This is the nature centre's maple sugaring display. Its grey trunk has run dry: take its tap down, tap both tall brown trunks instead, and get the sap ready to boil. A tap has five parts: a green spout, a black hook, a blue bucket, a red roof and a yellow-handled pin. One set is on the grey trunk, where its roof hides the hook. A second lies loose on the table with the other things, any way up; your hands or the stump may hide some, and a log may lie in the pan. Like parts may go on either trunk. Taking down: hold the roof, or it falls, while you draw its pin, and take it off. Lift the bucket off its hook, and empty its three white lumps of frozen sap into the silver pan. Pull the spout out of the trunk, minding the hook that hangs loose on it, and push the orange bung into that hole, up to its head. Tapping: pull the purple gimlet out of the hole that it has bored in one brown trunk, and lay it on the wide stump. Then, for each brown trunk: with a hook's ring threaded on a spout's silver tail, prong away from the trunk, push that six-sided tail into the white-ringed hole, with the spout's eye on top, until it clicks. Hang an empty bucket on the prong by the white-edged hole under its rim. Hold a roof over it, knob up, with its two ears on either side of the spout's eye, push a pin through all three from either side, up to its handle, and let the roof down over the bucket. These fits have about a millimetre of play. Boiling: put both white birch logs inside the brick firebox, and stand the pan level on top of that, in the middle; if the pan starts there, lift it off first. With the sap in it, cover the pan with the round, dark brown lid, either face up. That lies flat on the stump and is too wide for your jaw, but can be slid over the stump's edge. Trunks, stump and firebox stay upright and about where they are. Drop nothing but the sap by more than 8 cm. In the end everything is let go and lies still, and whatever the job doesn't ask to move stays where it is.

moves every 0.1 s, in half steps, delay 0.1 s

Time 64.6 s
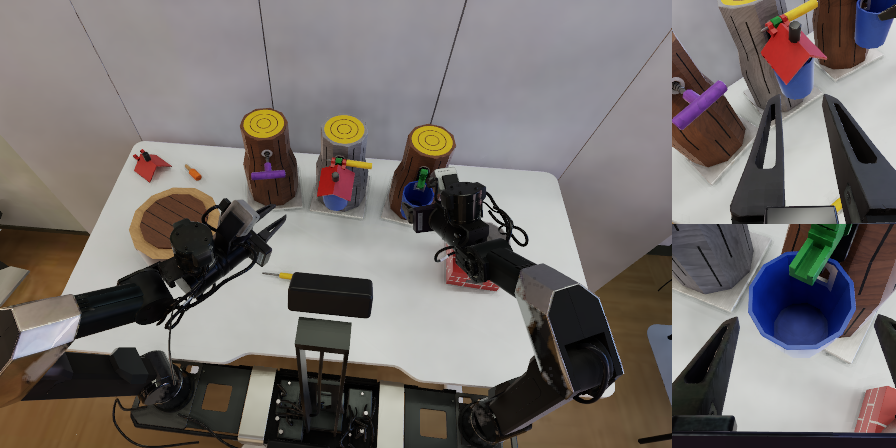C557 R551676384479551583597502524085 L478653358561515577575521437027

R464456459518456474465 L565556605511522493506
R449462484523446468465 L560556597512520495500
R444472507523444466478 L542546573508514497500
R447472518523444466500 L529540554502508498500
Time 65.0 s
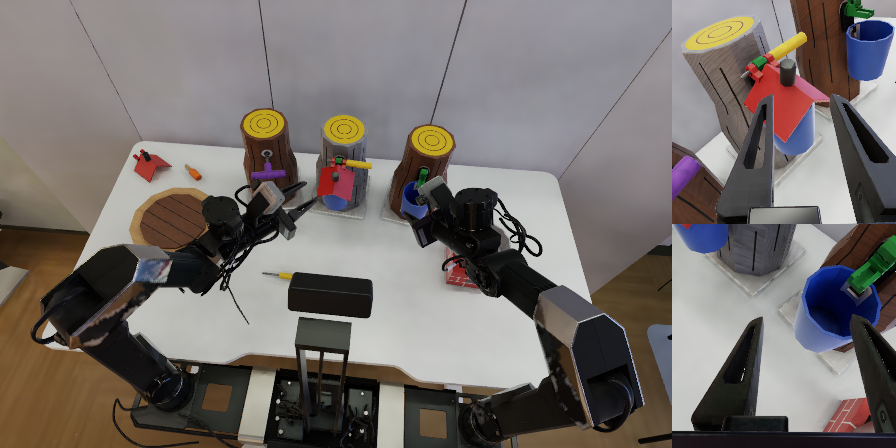C557 R544668375461547579581476554053 L492661377577501564562524425036

R449474540523446466484 L514516529
R451472558523446466484 L503504516
R452474572521448468492 L498498506
R454472578521448468500 L498496504
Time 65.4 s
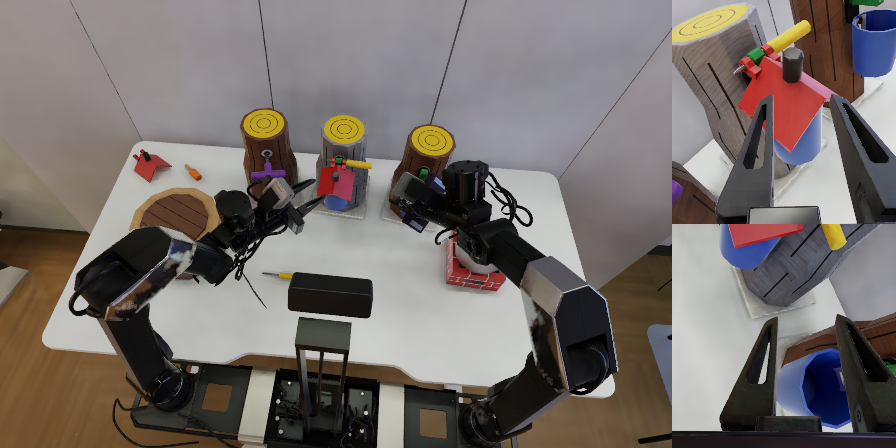C557 R533665382442548566542448574036 L495665382578501562560525424036

R465476565518460476500 L498496502
R474480552513474485500 L498496502
R486484527507486491500 L498496502
R495484510504496500500
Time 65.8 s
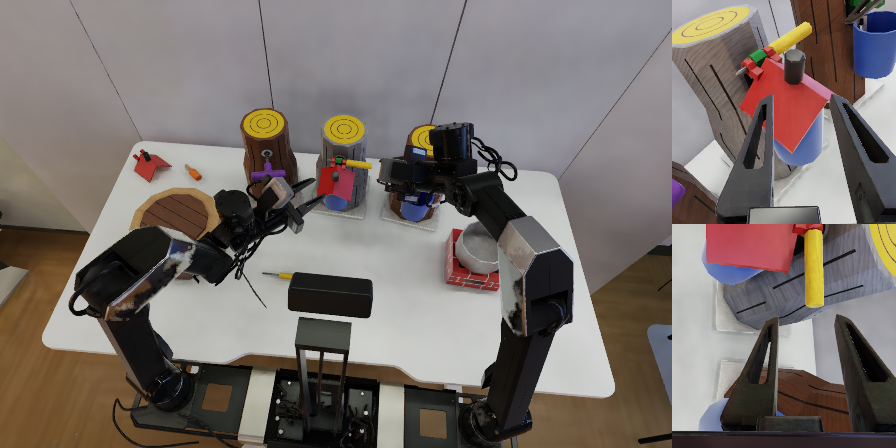C557 R527663392435552555514436576036 L495664382578500562560525424036

R500490502
R500490502
R500492500
R500490500
R500494500
R500496502
hold
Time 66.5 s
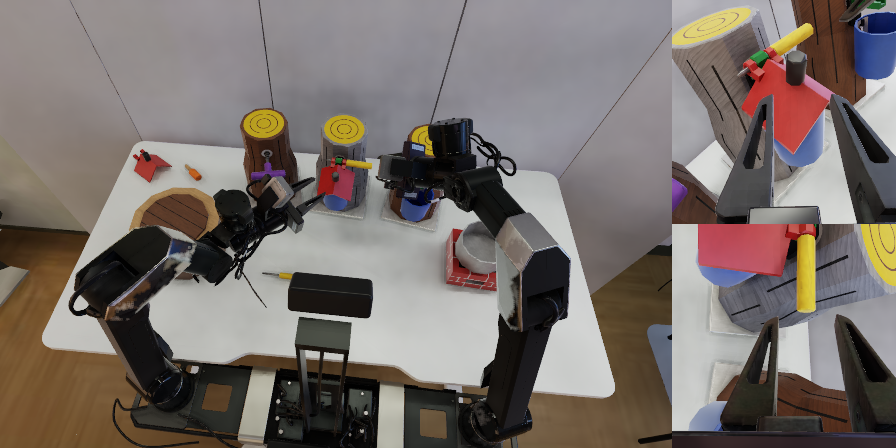C557 R526662394434552555512436576036 L495664382578500562560525424036

hold
hold
hold
R491506507 L511502507
R481512514 L521502514
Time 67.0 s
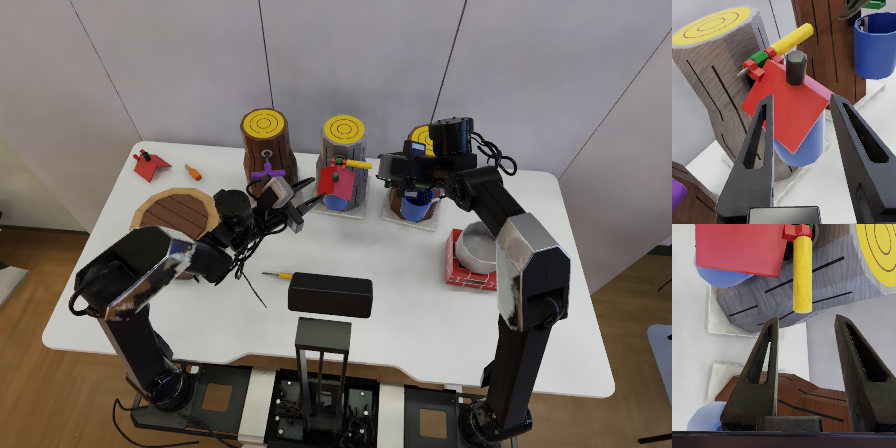C557 R526661394434552555512435575036 L495664382578500562560525424036

R473520518 L530504520
R473524518502500498500 L532506519
R477520516 L529508516
R483516511 L525508512
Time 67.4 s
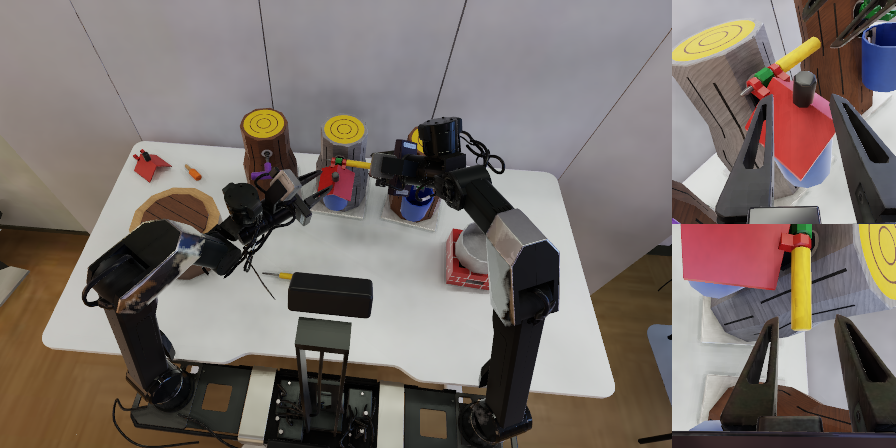C557 R522663397434551556512434574036 L499663386578498563561525425036

R485516511 L521508508
R487512511 L519506506496502500500
R489508507 L514506505
R491508507 L514506505
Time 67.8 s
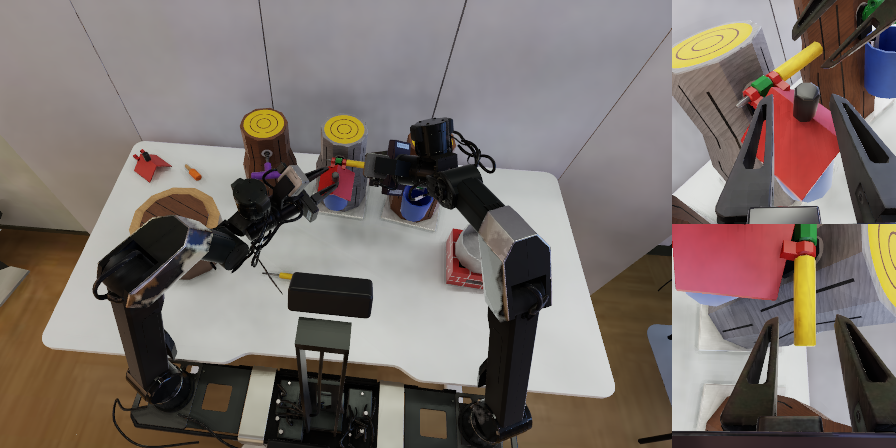C557 R520665399435551556512435575036 L502663388578499562561524424036

R489508509 L516506505
R489510509 L516508505
R491510507500500500464 L512506501498500502464
R496506502500500500464 L508506499498500502464
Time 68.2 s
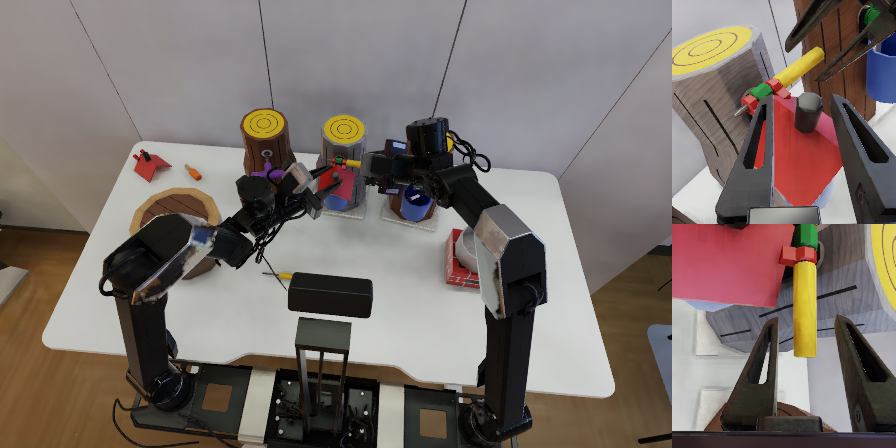C557 R518667400434551556512434575028 L504663390578499562561524424029

R498504500500500500479 L506504498500502502479
R498504500498500500488 L506504498500500500487
R498502500500500500488 L504504498500500500487
R498504500500500498488 L506508498498502502487
